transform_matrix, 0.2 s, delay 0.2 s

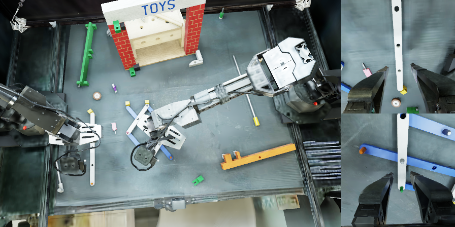R -105 32 23, 0 0 -100, 59 81 0, 28. L -91 280 50, 5 0 -100, 0 100 0, 36. Camera -290 14 818, 32 -2 -95, -8 -100 -1
right matrix: -0.809 0.588 0.001 -0.105 0.588 0.809 0.001 0.032 0.000 0.002 -1.000 0.023; gripper: 0.028
left matrix: -0.999 -0.001 0.047 -0.091 -0.001 1.000 0.002 0.280 -0.047 0.002 -0.999 0.050; gripper: 0.036

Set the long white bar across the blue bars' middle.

right matrix: -0.809 0.587 0.002 -0.105 0.587 0.809 -0.001 0.032 -0.002 0.001 -1.000 0.023
left matrix: -0.999 -0.003 0.048 -0.090 -0.002 1.000 0.003 0.280 -0.048 0.003 -0.999 0.033; gripper: 0.037
